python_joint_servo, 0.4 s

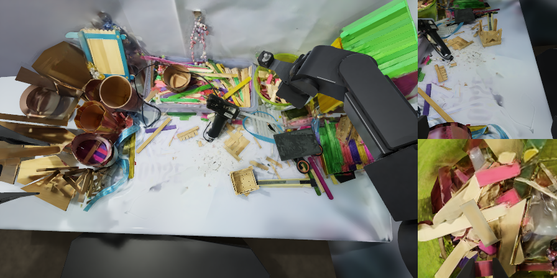R joints -74 31 83 -54 -51 36 58, 613 -251 115, 30 -2 -95, 87 -40 28, 12. L joints 27 -71 -40 101 58 -58 -6, 320 229 219, 13 -93 -35, -99 -14 0, 86. Camera 314 -85 603, 27 3 -96, 15 -99 1
right.servo_j([-1.284, 0.547, 1.451, -0.942, -0.884, 0.635, 1.019])
right.gripper.move(0.012)
left.servo_j([0.475, -1.238, -0.705, 1.769, 1.019, -1.009, -0.098])
left.gripper.move(0.086)

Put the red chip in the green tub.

right.gripper.move(0.025)
